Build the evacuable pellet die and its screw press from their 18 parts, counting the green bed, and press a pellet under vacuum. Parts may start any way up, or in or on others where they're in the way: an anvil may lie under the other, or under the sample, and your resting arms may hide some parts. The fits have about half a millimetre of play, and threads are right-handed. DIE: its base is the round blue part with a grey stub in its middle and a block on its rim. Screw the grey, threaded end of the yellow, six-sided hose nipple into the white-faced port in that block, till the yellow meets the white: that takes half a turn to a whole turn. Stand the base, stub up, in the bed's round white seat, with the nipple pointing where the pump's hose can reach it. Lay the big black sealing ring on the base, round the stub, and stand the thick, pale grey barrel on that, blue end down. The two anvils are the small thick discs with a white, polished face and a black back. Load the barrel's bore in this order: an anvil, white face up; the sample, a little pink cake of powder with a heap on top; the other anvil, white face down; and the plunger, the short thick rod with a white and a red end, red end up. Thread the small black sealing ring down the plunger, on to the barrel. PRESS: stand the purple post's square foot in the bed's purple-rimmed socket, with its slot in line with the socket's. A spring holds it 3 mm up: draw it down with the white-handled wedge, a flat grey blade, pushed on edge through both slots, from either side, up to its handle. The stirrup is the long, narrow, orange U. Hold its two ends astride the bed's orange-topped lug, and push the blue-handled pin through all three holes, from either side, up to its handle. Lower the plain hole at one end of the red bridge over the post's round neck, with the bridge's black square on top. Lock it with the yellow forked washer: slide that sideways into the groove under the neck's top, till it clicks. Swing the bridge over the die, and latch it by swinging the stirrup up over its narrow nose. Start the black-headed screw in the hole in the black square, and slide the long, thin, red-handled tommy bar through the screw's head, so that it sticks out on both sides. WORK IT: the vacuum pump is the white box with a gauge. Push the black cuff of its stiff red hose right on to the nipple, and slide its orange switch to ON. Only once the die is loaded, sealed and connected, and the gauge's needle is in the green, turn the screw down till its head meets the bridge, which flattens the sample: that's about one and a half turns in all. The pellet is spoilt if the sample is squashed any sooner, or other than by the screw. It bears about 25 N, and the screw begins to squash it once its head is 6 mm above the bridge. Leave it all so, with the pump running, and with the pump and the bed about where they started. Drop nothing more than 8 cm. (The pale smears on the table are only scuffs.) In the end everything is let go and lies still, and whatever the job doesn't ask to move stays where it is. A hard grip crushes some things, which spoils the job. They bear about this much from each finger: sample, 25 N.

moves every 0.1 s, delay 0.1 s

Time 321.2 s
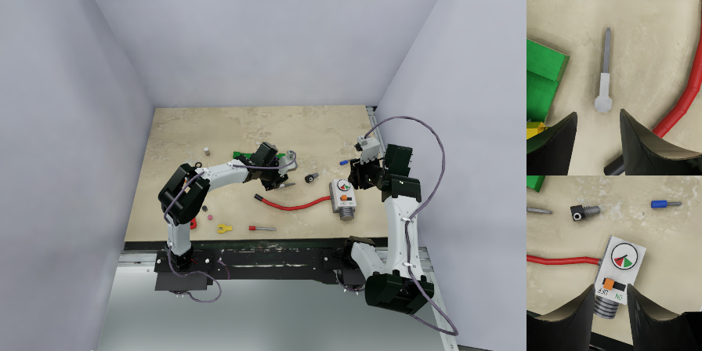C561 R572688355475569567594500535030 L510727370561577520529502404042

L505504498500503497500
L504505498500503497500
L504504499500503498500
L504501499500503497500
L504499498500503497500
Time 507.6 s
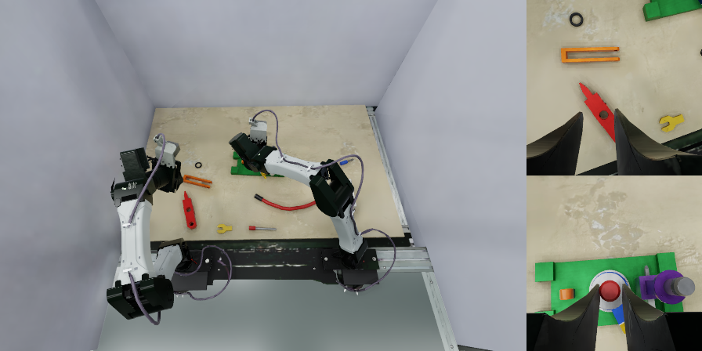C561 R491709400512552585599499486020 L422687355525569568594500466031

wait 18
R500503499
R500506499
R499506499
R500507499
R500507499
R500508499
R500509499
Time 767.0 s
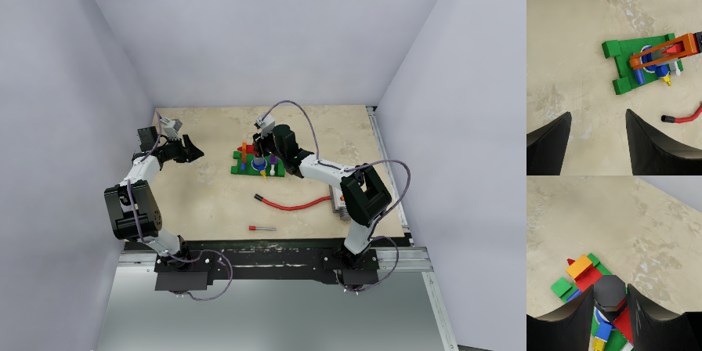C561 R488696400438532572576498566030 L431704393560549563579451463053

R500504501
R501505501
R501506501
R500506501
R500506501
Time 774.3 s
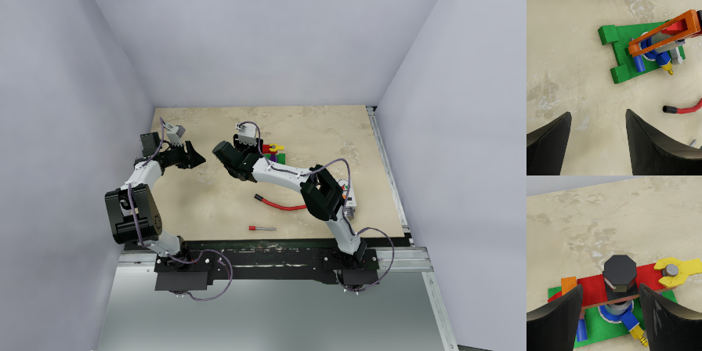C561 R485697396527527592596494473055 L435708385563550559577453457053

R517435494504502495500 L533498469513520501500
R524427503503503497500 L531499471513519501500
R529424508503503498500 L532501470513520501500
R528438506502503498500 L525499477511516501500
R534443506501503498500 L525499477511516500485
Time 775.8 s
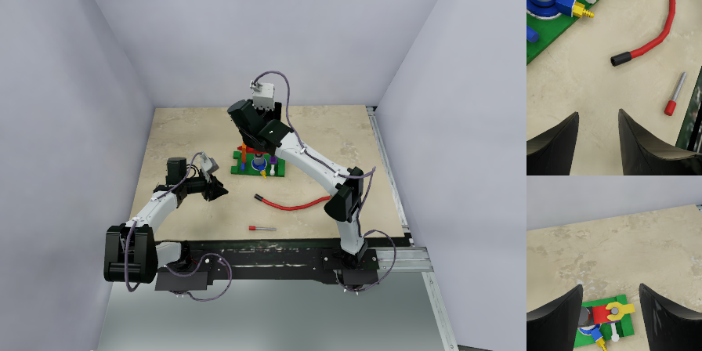C561 R503658400525531592597490476055 L461712356584543533545477414039

R543470498494496497500 L522504474507514500500
R547471498494496497500 L521503476508513500500
R547474497492495496500 L522504477508514500500
R552477497490493495500 L526507469509516501500
R544478497493494496500 L520505477507512501500
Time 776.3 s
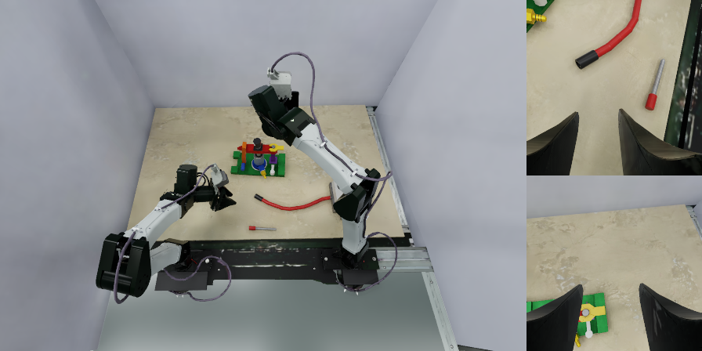C561 R517654403523540589597484482055 L471714344589541519527484405039

R547481493492494497500 L518505480508511502500
R546482489492493497500 L519506480509511502500
R550485486490491497500 L524509473510514503500
R541486488492493497500 L518508480508510502500
R543489484492493497500 L515506485508508502500
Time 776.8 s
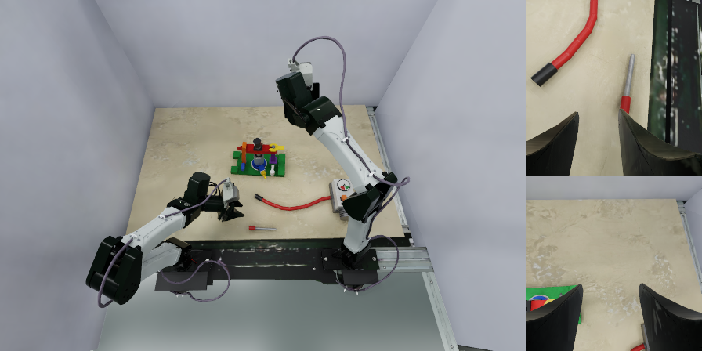C561 R534651403521549585597481487055 L479716332591541505509493401039

R541493479490491497500 L514506488508507502500
R544495476489489498500 L518507482508509502500
R539494478491492498500 L514506485507507502500
R539495474492492499500 L510508491506505501500
R535497471491490499500 L508510496505503501500
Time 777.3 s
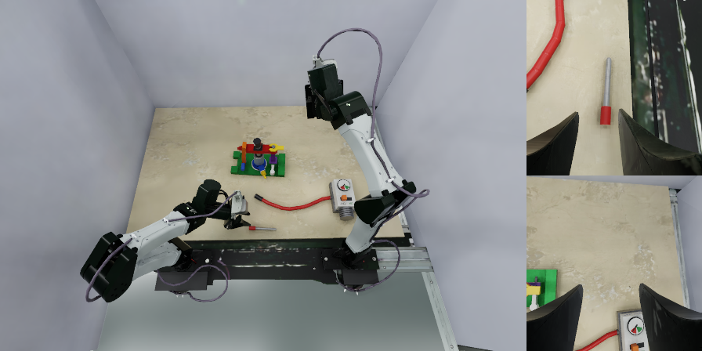C561 R548649398516557580598480495055 L484717326590543498498499400039

R538500467489488500500 L509513494505504502500
R532497472492491500500 L507512495504503502500
R530497468493490501500 L505513498503502502500
R526499463493488502500 L502512502
R529501458491487502500 L502515501
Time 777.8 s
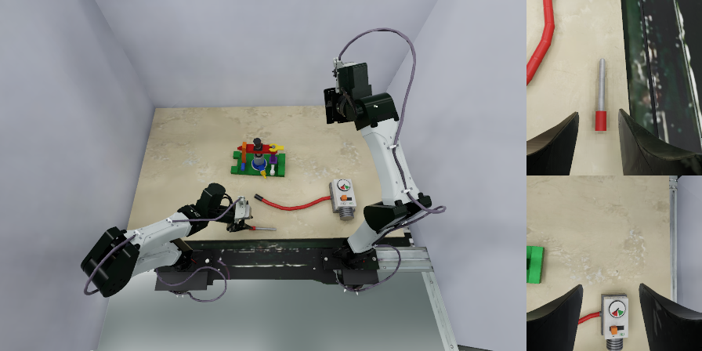C561 R558650390507566575598482507055 L486720325590544496495502400039

R525498466494490502500 L502512500
R518500463495489503500 L502510500
R513506459496487504500 L503508501
R514511452495486505500 L502509501
R513505461497489504500 L501509500
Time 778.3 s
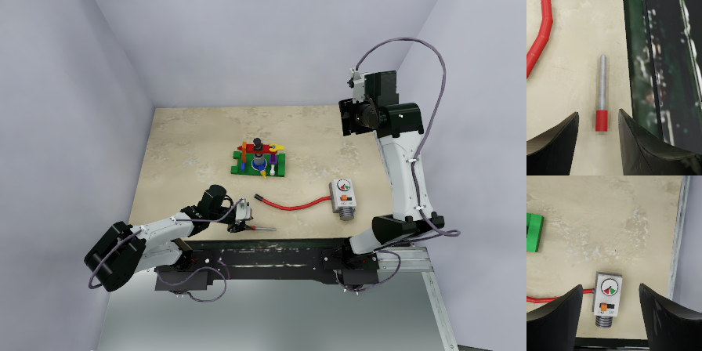C561 R568652377498572569598488516055 L486724325589545496495502400039

R509508465500489505500 L501508500501500501500
R505519469500488505500 L502507500
R507532467498487506500 L501508500
R506519478502490504500 L501508499
R501518487506490503500 L500507499
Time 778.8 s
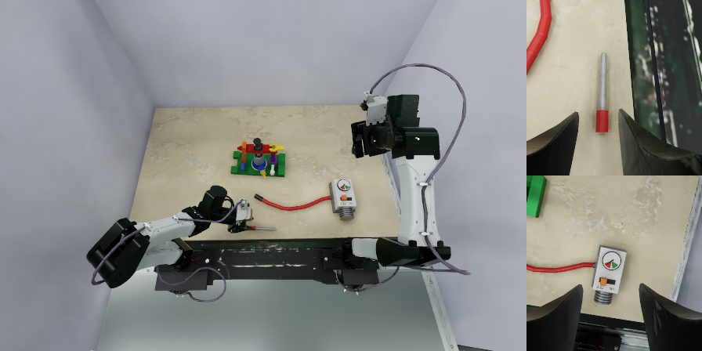C561 R574661363489577563597496522055 L486725325589545496495502400039

R497523493507490502500 L501507499
R498534492506491503500 L501507499501501502500
R501535493507493502500 L501507499
R500531496509493502500 L500506499
R499520500509493501500 L501505500
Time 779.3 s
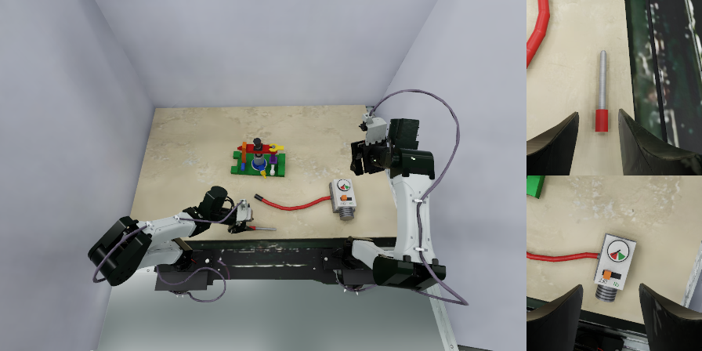C561 R573675357482576562596500528055 L487726325589545496494503400039

R498514502509494501500 L501504500
R499511504509495500500 L501504499
R499512502507496500500 L501503500
R499510501507496500500 L501503500
R500507501507496500500 L501503500
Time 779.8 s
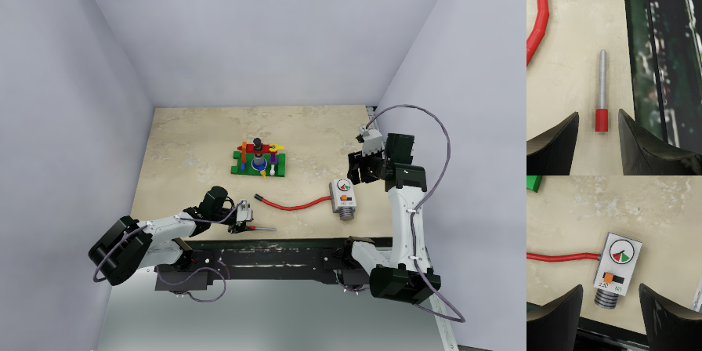C561 R573682356479574564595500531055 L486726325589546496494503400039

R500507501506496500500 L501503500
R500506501505497500500 L501503500
R499506501505497500500 L501503500
R499505501505497500500
R499505500505497500500
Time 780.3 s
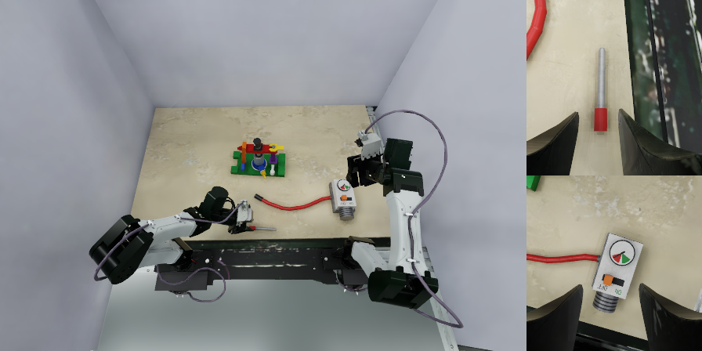C561 R573686355478573565595500532055 L486727324588547496494502400039

R500504500505497500500
R500504501504497500500
R500504500504497500500
R499502501504497500500
R499501501504497500500
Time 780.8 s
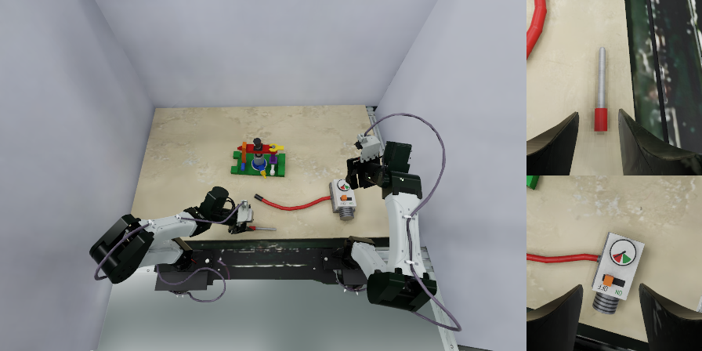C561 R573687355478572566595500532055 L487727325588547496494503400039

R500500501504497500500
R500499501504498500500
R500499501504498500500
R499500501504498500500
R499500501504498500500
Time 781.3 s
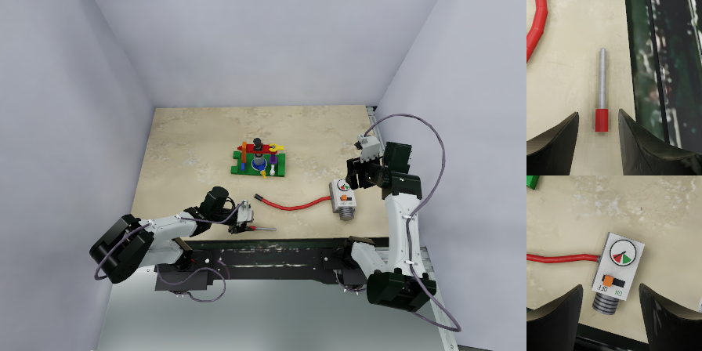C561 R573687355478572566595500532055 L487727325588546496494503400039

R499500501503498500500
R499500501503498500500 L500506500499500502500
R500500501503498500500 L500511500498500503500
R500500501503498500500 L500511501498500503500
R500500501503498500500 L500509502498500503500
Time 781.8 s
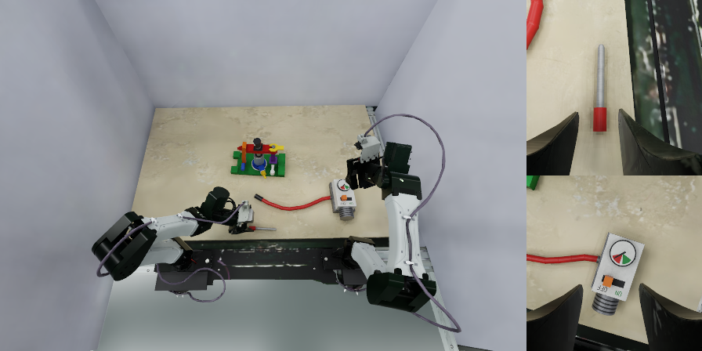C561 R573687355478572566595500532055 L486730324587549495494500400039

R499500501503498500500 L501506503499500502500
R499500501503498500500 L502504503
R499500501503498500500 L503503504500500501500
R500500501503498500500 L503502505501500501500
R500500501503498500500 L503501505
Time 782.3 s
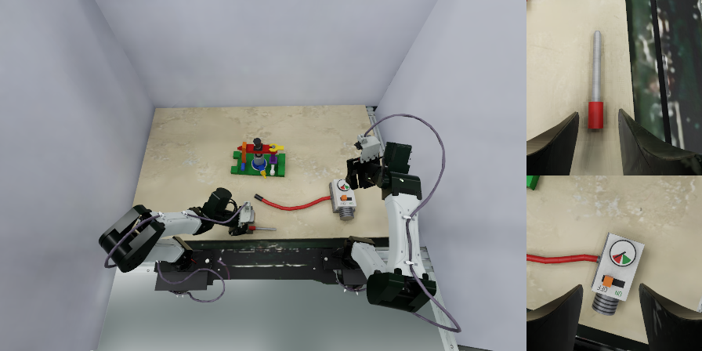C561 R573687355478571566595500532055 L486734324585552493494497400039

R499500500503498500500 L503501504501500501500
R500500500503498500500 L503500504
R500500500503498500500 L504500504500500500500
R500499500502498500500 L503498504
R499500501502498500500 L504497504
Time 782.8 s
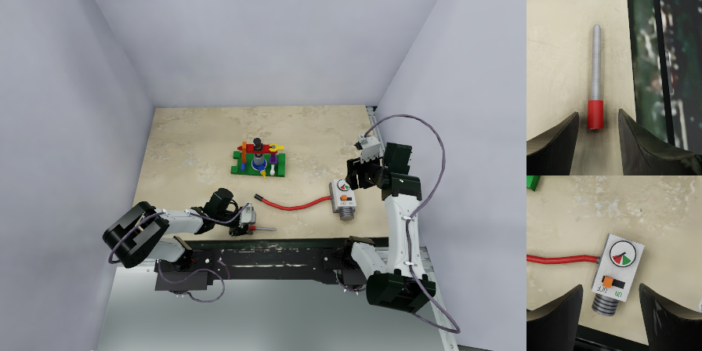C561 R573687355477571567595500532055 L486736324584554493493497400039

R499500500502498500500 L502497503
L502497503
L502497503
L502497503
L502497503
L502497503
L501498502
hold
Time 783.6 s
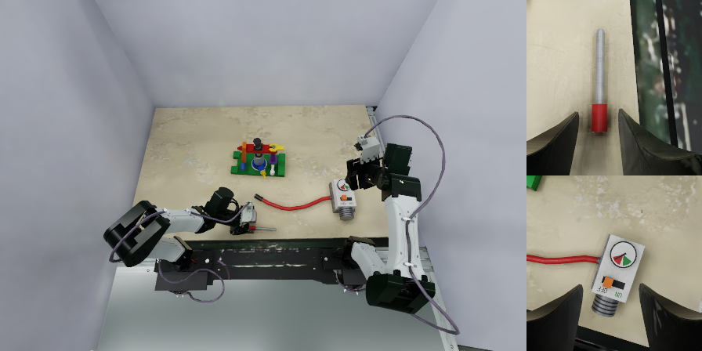C561 R573687355476570567594500534055 L487735325584553493493498400039

hold
hold
hold
hold
L499500500500500501467
L500500499500500501467
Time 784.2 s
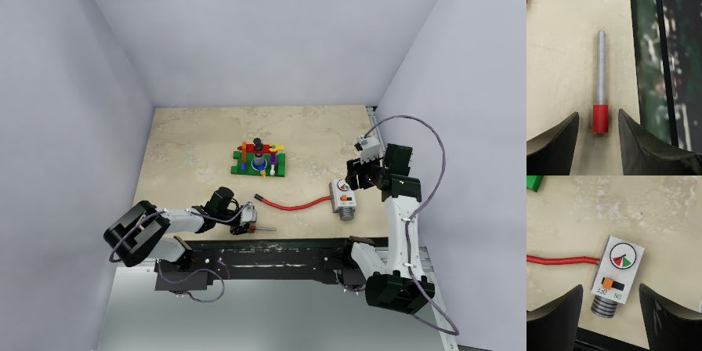C561 R573687355476570568594499534055 L487735325584553493493498400028

L500500499500500501478
L499500500500500500493
L499500500500500500493
L499500500500500500493
hold
